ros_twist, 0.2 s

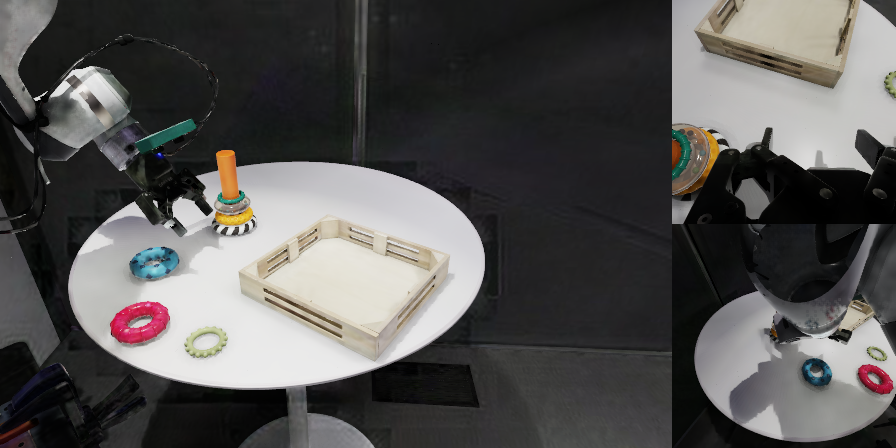R 524 259 99, 30 -58 -76, -89 -46 1, 88. Camera 179 -485 531, 61 62 -49, 71 -70 0

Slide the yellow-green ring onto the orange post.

twist: {linear: {x: -0.165, y: -0.218, z: -0.060}, angular: {x: 0.00, y: 0.01, z: -0.39}}
gripper: {position: 0.088}
